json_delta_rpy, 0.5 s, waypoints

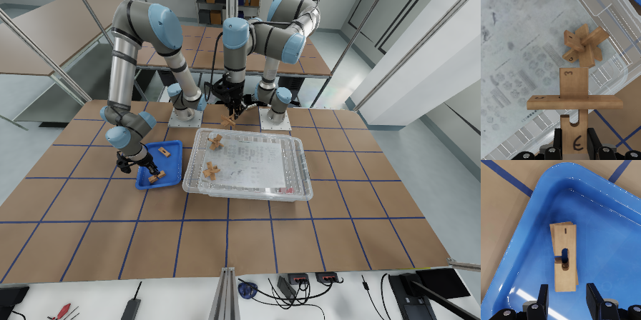R 525 -428 82, 0 0 -100, -80 -60 0, 42. L 362 15 363, 0 0 -100, -67 -75 0, 28. Camera 870 7 819, -49 7 -87, 2 100 6

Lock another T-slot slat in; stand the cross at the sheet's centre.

{"right": {"position": {"x": 0.0, "y": -0.4, "z": -46.0}, "rotation": {"roll": 0.0, "pitch": 0.1, "yaw": -0.1}, "grip": 0.49}, "left": {"position": {"x": 0.1, "y": 0.0, "z": 0.0}, "grip": 0.00}}
